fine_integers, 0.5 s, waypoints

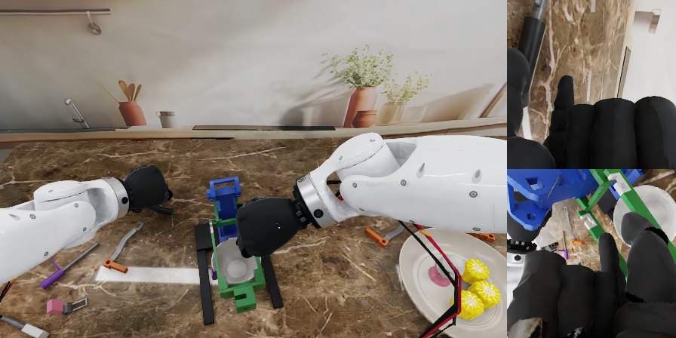R 449 -13 151, 21 8 -98, 18 -98 -4, 15, tips 10 -136 195, 18 -153 184, -25 -133 94, -8 -135 88, 8 -125 80. L 600 247 61, 28 26 -92, 78 -62 7, 35, tips -14 126 201, -2 168 193, -23 131 94, -13 128 84, 4 124 76. Camera 160 -10 625, 69 0 -73, 0 -100 0
44916,-1254,15092,-30548,-2757,-3332,1458,1039,-13645,19541,1788,-15294,18377,-2550,-13331,9392,-792,-13538,8786,819,-12478,7984,59983,24737,6134,-26767,-13129,-5690,3542,-1390,12599,20133,-209,16806,19346,-2275,13072,9409,-1310,12836,8444,442,12365,7590

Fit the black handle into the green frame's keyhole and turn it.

44892,-1231,15088,-30554,-2759,-3334,1729,1055,-13657,19531,1794,-15275,18363,-2550,-13331,9392,-792,-13539,8786,827,-12472,7993,60763,25474,5748,-26171,-14089,-5335,3422,-1391,12598,20133,-209,16808,19346,-2275,13073,9409,-1311,12837,8443,442,12365,7589
